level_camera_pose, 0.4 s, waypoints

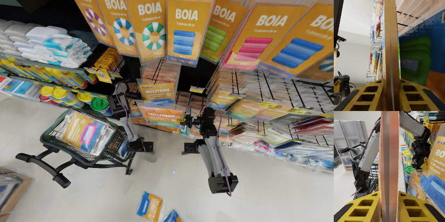R 66 616 239, -99 7 15, 15 6 99, 16. L -181 752 468, 88 47 0, -9 18 98, 12. Camera 1731, -1 90 43, 100 1 0
R517654310401507515515506599016 L455688367588547500491518598012

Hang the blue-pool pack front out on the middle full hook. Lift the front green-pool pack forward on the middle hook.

R516654310401506515515505599000 L454689367587549500491516598031
